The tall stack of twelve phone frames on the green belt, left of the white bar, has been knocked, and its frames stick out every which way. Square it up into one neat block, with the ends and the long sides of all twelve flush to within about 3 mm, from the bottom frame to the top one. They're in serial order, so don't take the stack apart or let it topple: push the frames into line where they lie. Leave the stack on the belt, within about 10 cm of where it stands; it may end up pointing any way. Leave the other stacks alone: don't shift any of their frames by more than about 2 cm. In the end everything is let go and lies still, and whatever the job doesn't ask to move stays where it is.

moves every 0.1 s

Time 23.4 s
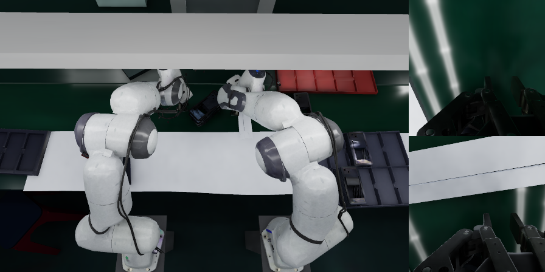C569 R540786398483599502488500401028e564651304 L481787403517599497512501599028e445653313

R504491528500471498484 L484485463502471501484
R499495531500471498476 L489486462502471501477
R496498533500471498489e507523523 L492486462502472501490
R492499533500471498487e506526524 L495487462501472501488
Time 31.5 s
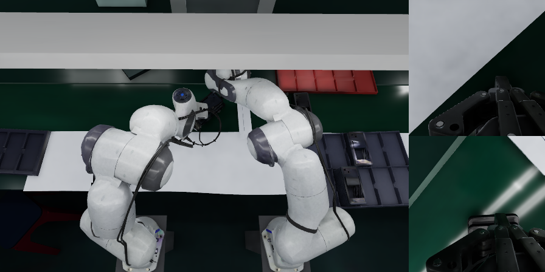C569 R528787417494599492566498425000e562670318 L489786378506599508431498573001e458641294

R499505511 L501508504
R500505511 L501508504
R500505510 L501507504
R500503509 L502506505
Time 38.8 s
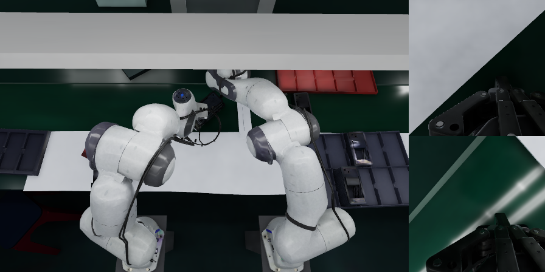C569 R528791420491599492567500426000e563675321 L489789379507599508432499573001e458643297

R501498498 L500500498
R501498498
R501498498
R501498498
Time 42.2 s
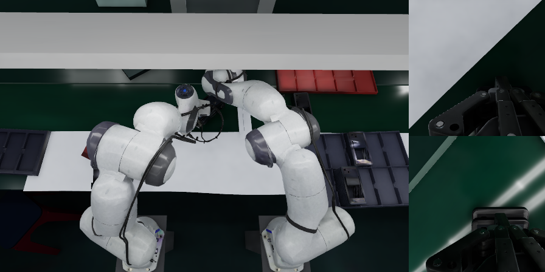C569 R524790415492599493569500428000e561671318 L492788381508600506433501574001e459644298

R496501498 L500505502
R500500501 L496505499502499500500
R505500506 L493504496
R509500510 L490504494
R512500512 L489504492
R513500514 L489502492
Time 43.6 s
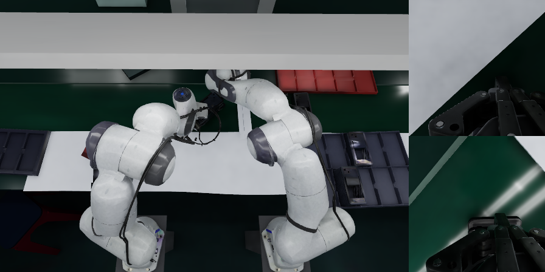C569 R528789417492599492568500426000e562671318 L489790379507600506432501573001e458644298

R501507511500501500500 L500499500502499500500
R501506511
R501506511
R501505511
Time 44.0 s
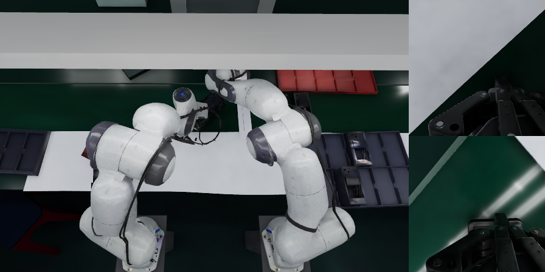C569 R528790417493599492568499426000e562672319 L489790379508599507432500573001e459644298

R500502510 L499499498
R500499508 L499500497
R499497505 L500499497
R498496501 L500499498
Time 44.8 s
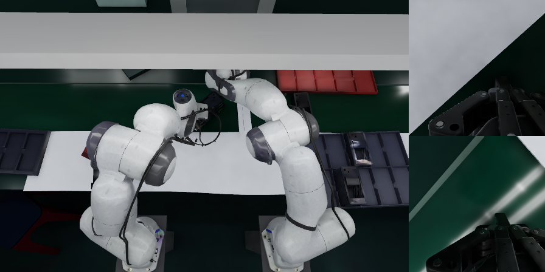C569 R528791420492599493567500426000e562675320 L489790379507599508431499573001e459644298

R501499498 L499498500
R501499498 L499498499
R501499498
R501499498
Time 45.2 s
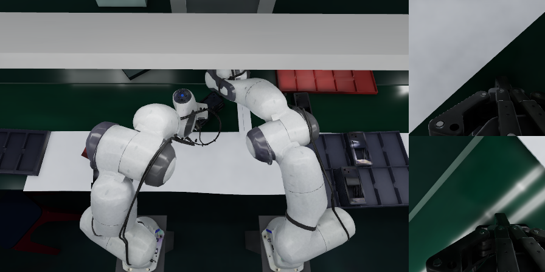C569 R528791420492599492567500426000e562675320 L489789379507599508431499572001e459643297

R501499498
R502499498
R502499498
R502499498
R501499498
R501499498
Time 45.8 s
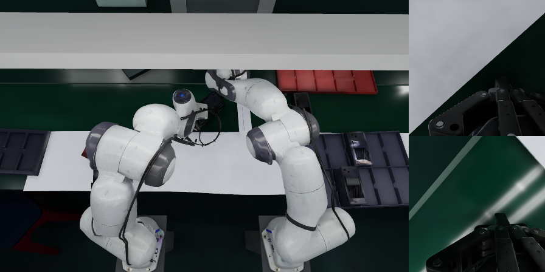C569 R528791420492599492567500426000e562675320 L489789379507599508431499572001e459643297

R501499499
hold
hold
hold
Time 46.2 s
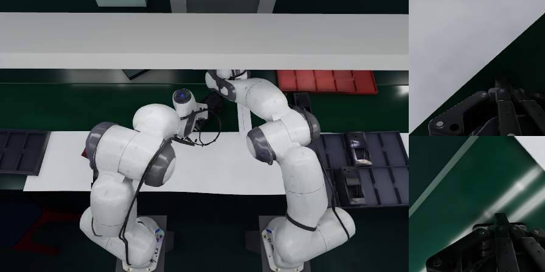C569 R528790419492599492567499426000e562674320 L489789379507599508431499572001e459643297

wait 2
R500503501 L500503501
R500506501 L500506501
R500510501 L500510501
R500513501 L500514501
R498513500 L502515503
R497512500 L503516505
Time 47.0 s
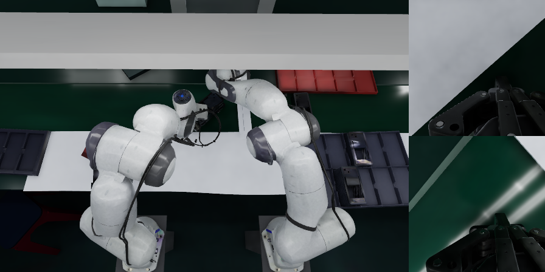C569 R529792418492599492567499426000e562674320 L489790378507599507431500572001e459643297

R496512500 L505517507
R494511499 L507517509
R493511499501499500500 L510517512
R492512497 L512517514502501499500
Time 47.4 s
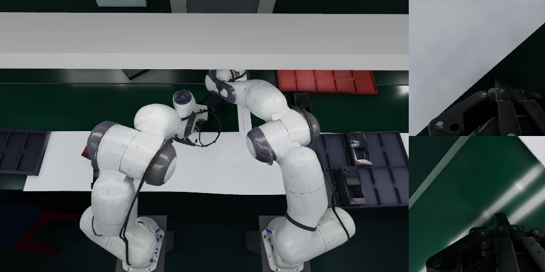C569 R528793418492599492567499426000e562674320 L489791378507600506431500573001e459644298

R490512496 L513517516
R490512494 L513518516
R489512493 L512518516
R488512492 L512519515
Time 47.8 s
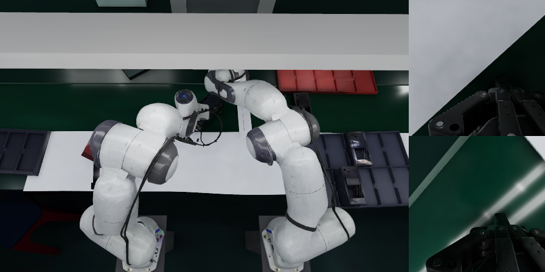C569 R527793417492599493568500426000e562674320 L491792380507599507432499573001e460645299

R487514491 L512520515
R487516490 L512519514e508517517
R487517490 L513520515
R488518489 L513522515
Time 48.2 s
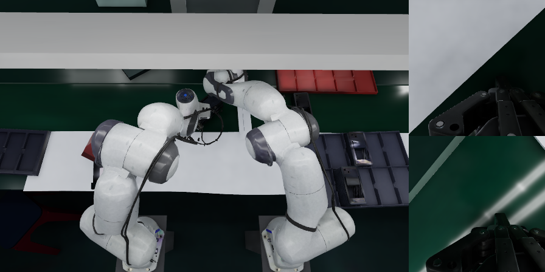C569 R526793417493600494568500427000e561673319 L492792381507599508432499573001e461646300

R488518489 L511523514
R488519489 L512525514e510521520
R488519490 L512527515
R489517490 L511528514
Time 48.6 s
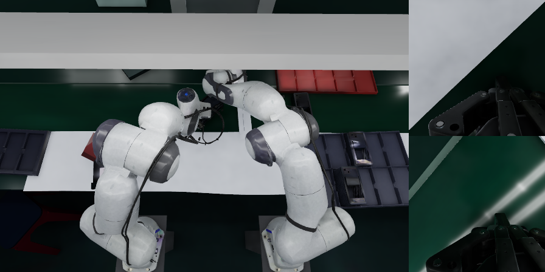C569 R525793416493600494568501427000e561673319 L493792382508599508432499573001e461646300

R489519490 L509530511
R490519490 L508530511
R490519490 L508529510
R490519490 L508528510
R490519490 L508528510
R490518490 L508527510
R490518490 L508526510
R490518490 L508525510
R500500500500500500500 L500500500
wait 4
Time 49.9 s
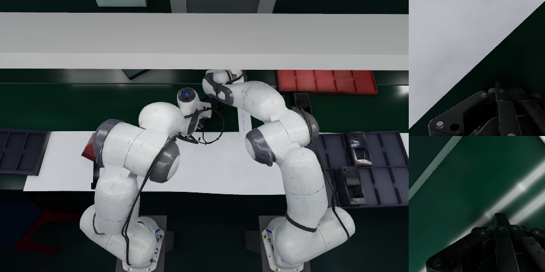C569 R525793416493600494568501427000e561673319 L493792382507599508432499573001e461646300

hold
hold
hold
R501499501499500500500 L498500498500500498500
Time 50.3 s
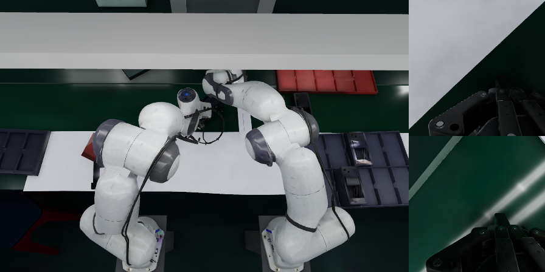C569 R525793416493600494568501427000e561673319 L493792382507599508432499573001e461646300

R503499503498500501500 L496499497
R506497505497500502500 L493497494501500496500
R508495508497500503500 L491495492502501496500
R510490512497501503500 L488490491502503497500
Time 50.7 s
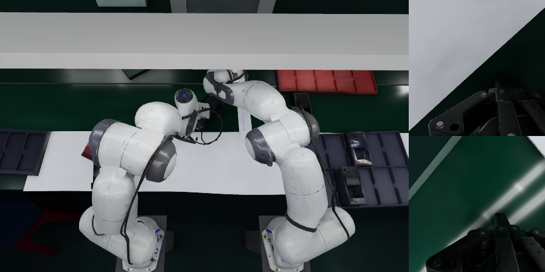C569 R527792416494600493567499426000e562673319 L491792381509599508432500573001e458645300

R512486513498502503500 L486486491502504497500
R512486509499506503500 L486484496501508498500
R512487503499510503500 L487483501501512498500
R513487493499517503500 L486485507501517498500
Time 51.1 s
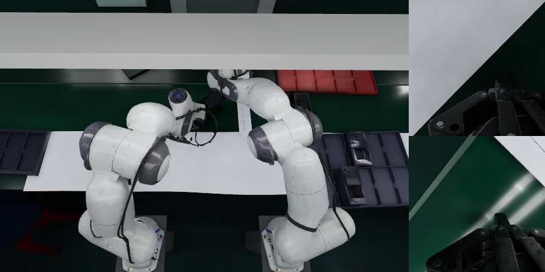C569 R531789419493599493564499424000e563672319 L488788380510599509436499577001e455642298

R514488485499522503500 L485487511500522498500
R514488478499525503500 L485490514500525498500
R514488474500527502500 L486491518499526498500
R512490471500528502500 L490493523499526498500
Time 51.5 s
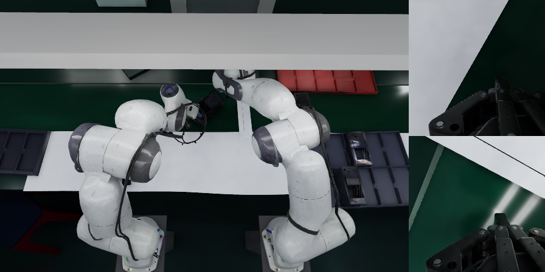C569 R536786415490599494543499410000e565665316 L481785382512599506458500591001e450641298

R510492470500528501500 L493495526499526498500
R506494469501527501514 L496498530500527499500
R504496469501527501500 L498503533500527499499
R500496469501527501513 L501508535500528499514
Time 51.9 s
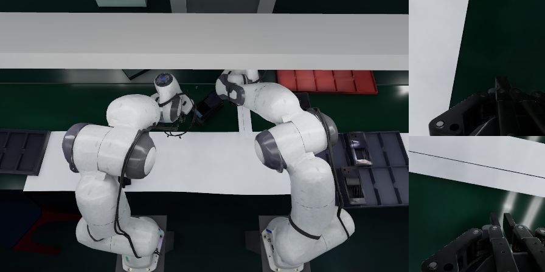C569 R540785406489599497517499401013e565657310 L478780388513599502483500599001e446641299

R498496469501527501500 L504512537500528499513
R495496471501527501513 L508515538499528499526
R492496472501528501514 L510516539499527499514
R490497474501528501530 L513516539499527499530
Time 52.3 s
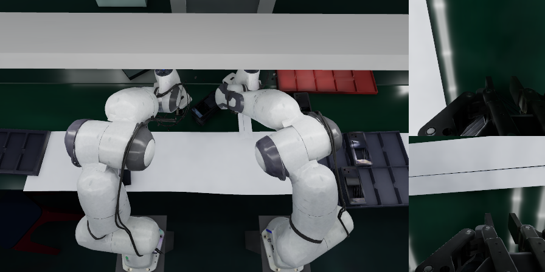C569 R539786398490599500490499401027e563651304 L478780396512599499510500599028e445645305

R488498475501527501519 L515516538499527499518
R484499478501527501533 L519517535499528498533
R482500480501527501521 L522518533500528498521
R478501485501527501531e491494488 L525520530500528498531
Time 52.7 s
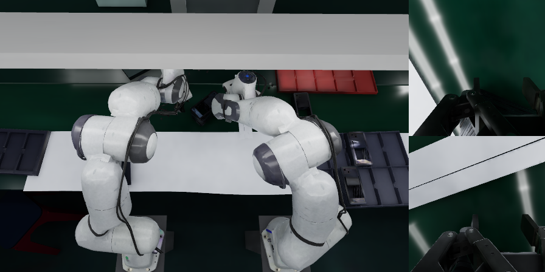C569 R535787390491600502463499407059e560648299 L481781403510599496536500593060e445651311

R475502488501527501519e489497490 L528521527500527498519
R473502493501527501524 L530521522499527498524
R473502497501526500512 L531521519499527498513
R479501501502519500509 L524518516499520498509
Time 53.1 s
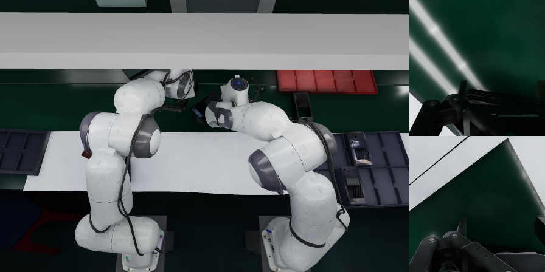C569 R528788386492600504441499420085e557648296 L488784407508599493559501581086e446656315

R481502505502516500500 L522517513500517498500
R484503508501514500500 L520516510500515499500
R488504509501512501500 L517515507500512499500
R489505512501509500500 L517514505499510499500
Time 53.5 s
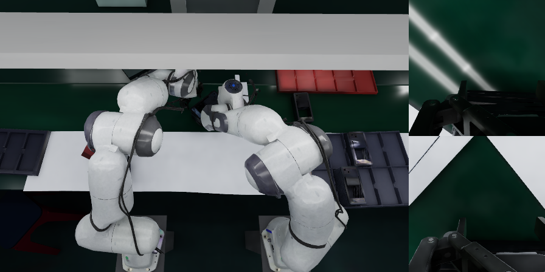C569 R525787384493600505431499427085e555648295 L491785408507599493568500573086e447659317

R488505514501507500500 L516514503499508499500
R489505515501505500500 L514513504499506499500
R488505517501504500500 L513514503500505499500
R487506519 L513514502500503499500
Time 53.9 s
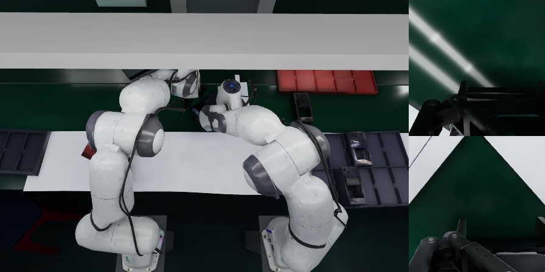C569 R524787385494600506428500431085e553648295 L493785407506600492571501570086e448659317

R489506518 L512514502500503498500
R489506517 L512514501
R488506517 L511514500500501499500
R489505515 L510514501
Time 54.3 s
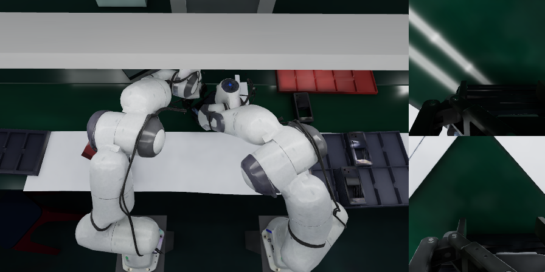C569 R522788387494600507427500431085e552650295 L494785407506600492572501569086e449659317

R490504513 L509514501
R491504511 L508514502
R492504510 L507514502
R493504510 L506514502
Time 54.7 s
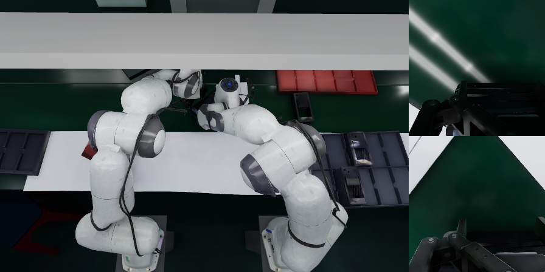C569 R522788388494600507427500431085e552650296 L495785406506600492572501569086e449659317

R493504510 L506514502
R493504509 L506513503
R495504507 L505509504
R497503504 L503505505
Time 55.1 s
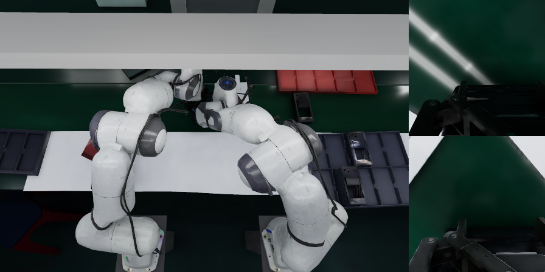C569 R520789390494600507427500432085e551652297 L496789406506599492573501569086e450661318

L502500505
L501497504
R502497499 L501497502
R501497498 L500498500
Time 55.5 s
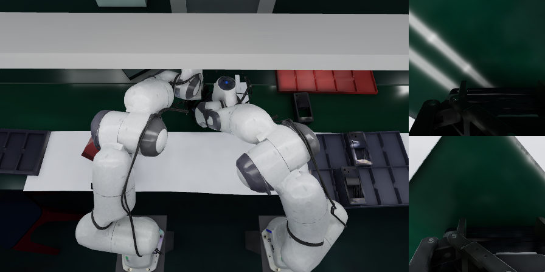C569 R520790391494600507427500432085e550653298 L497789408507600493572500569086e450662319

R501497498 L500499498
R500497497 L500500497
R500497497 L500500497
R500497497 L500500497
R500497497 L500500497
R500497497 L500499498
R500498497
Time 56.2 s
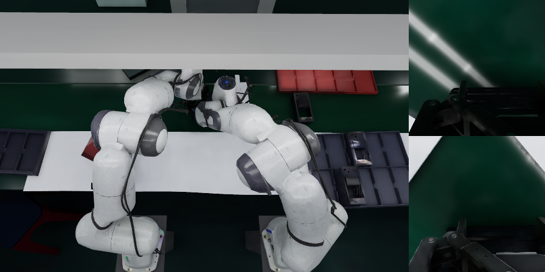C569 R520789391494600507426500432085e550653297 L497789407506600493572500569086e450662319

R501499497
R501500497
R501501498
hold
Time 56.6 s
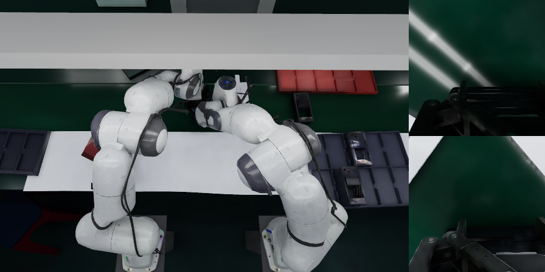C569 R520789390494600506426500432085e550652297 L497789407507599492572500569086e450662319

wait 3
R498500505 L502499499
R496500509 L505499498500502500500
R494500511 L507498497
R493500514 L508498496
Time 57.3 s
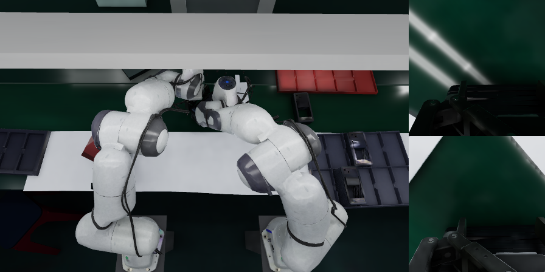C569 R520788391494600507426500432085e550652297 L498789407507599492573500569086e451662319

R492501514 L507498495
R492503513 L506498493
R493505512 L505498493
R494506512 L505498492
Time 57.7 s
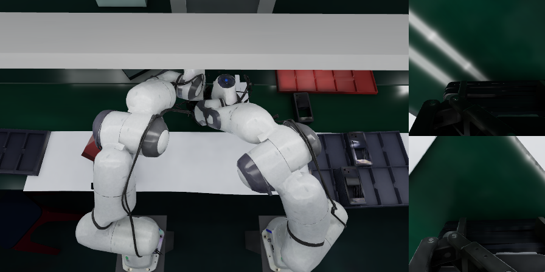C569 R518787391493600506427499432085e550652297 L499789406507599492573500568086e451662318

R495506512 L504498492
R495506512 L504498492
R497506511 L504498492
R498506509 L504498492
R501506506 L502498496
R504505503 L499497500
R506505499 L495497502
R507504496501500500500 L490497504500500499500
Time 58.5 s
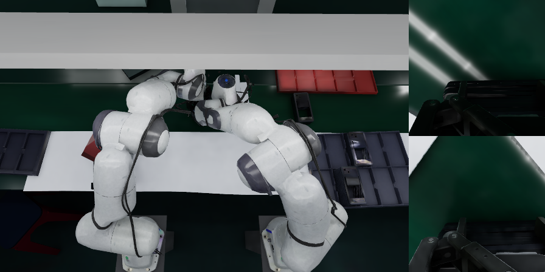C569 R519788391493600506427499432085e550652297 L500789406507599492573500568086e451662318

R507503494 L488497505
R507502492 L485497506
R503503495 L487499505
R500504499 L489502504
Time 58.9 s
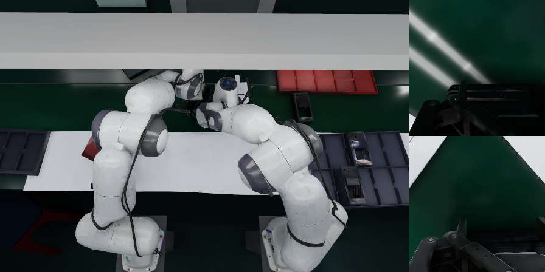C569 R521789389494600506426499433085e551652297 L498789407507599492573500569086e451662318

R498506503 L493504502499501499500
R497508506 L495507501
R497508508 L495507501
R497508511 L497507502
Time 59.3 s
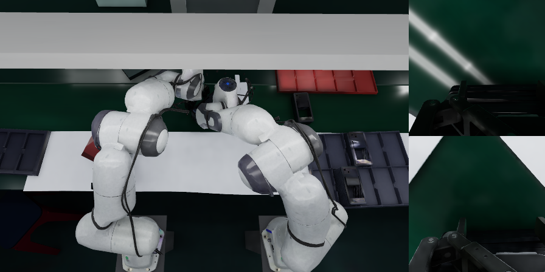C569 R520789388493600506426499433085e551652296 L497789406507599492573501568086e451662319

R497508514 L499506502499500498500
R498508514 L499506502
R498508514 L499506503
R498509513 L498506503
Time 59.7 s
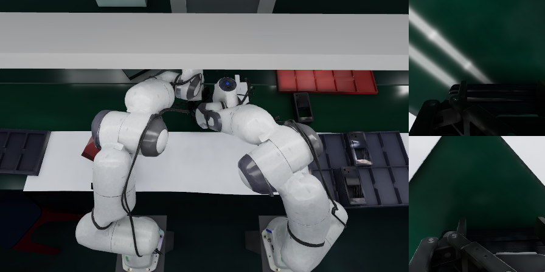C569 R520789388493600506426499432085e551652297 L498789406507599491572501569086e451662319

R499509513 L498506503
R499509513 L498506503
R499509511 L498506503
R499507509 L498505504
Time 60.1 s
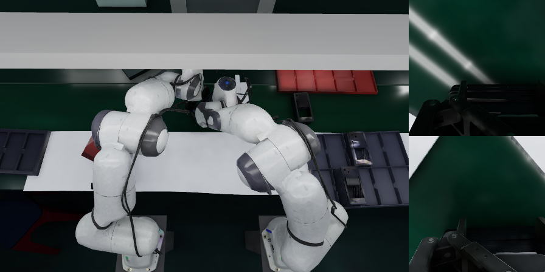C569 R519791391493600507426500433085e550653298 L497790406507599491573501569086e451662319

R499504505 L499504504
R499500502 L500502505
R499497499 L502500505
R499496498 L503499504
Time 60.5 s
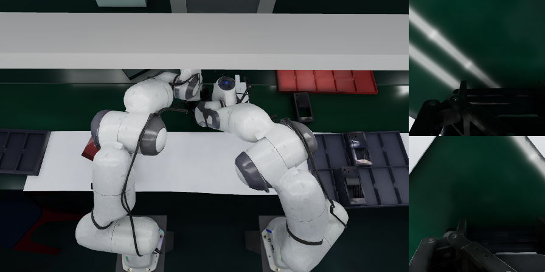C569 R519792392493600507427500432085e549655299 L497791406508599490573501568086e450663319

R500496498 L503499503
R500497497 L502500502
R500497497
R500497497
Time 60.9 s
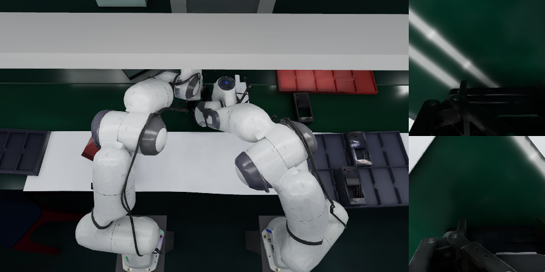C569 R519792392493600507427500432085e549655299 L497791407509599491573500568086e450663320

R500497497
R501497497
R501497497
R501499496
R502500496
